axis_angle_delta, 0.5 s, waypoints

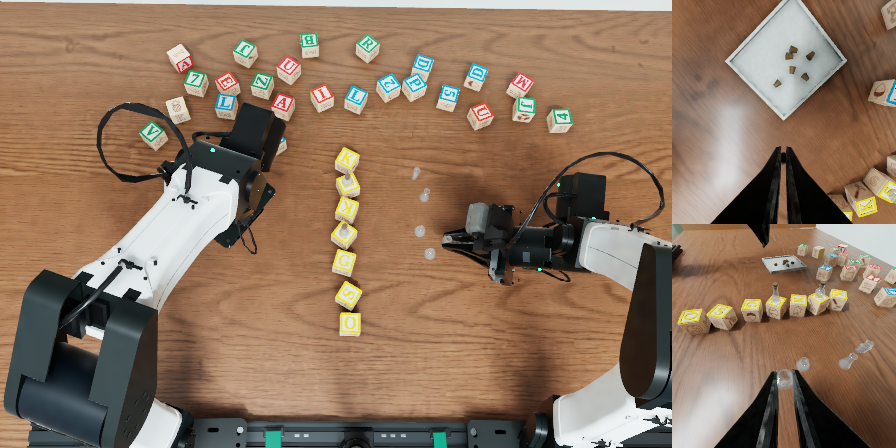R 284 -140 70, 21 88 -42, 98 -21 5, 14. L 319 182 87, 21 18 -96, 79 -61 6, 7. Camera 20 42 877, 34 -1 -94, 0 -100 2

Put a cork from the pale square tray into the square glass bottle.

right position: -3.4 4.9 -0.6; rotation: 0.06 0.55 0.83 6.3; gripper: 1.0
left position: -4.0 -3.1 0.0; rotation: 0.24 -0.28 -0.93 50.6; gripper: 0.3
